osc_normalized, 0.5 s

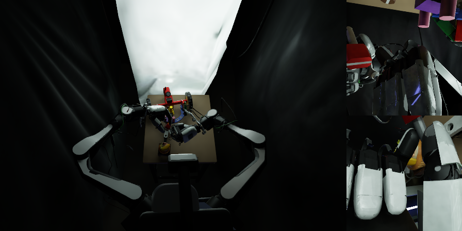R 382 38 132, 10 54 -84, 80 -54 -26, 9, tips 49 84 57, 51 50 63, 27 74 -2, 39 71 -18, 48 69 -36. L 399 64 150, -56 -77 -31, 83 -54 -17, 45, tips 32 -113 65, 36 -35 74, 25 -74 9, 40 -72 -4, 57 -69 -15. Camera -100 38 1163, 49 -1 -87, 1 -100 1

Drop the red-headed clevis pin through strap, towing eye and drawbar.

[0.000, 0.000, 0.000, 0.000, 0.000, 0.000, 1.00, 0.000, 0.000, 0.000, 0.000, 0.000, 0.000, 0.000, 0.000, 0.000, 0.000, 0.000, 0.000, 0.000, 0.000, 0.000, -0.015, -0.018, -0.004, 0.000, 0.000, 0.000, 1.00, 0.005, 0.045, -0.004, 0.001, -0.031, -0.007, 0.000, 0.000, 0.000, 0.000, 0.000, 0.000, 0.000, 0.000, 0.000]
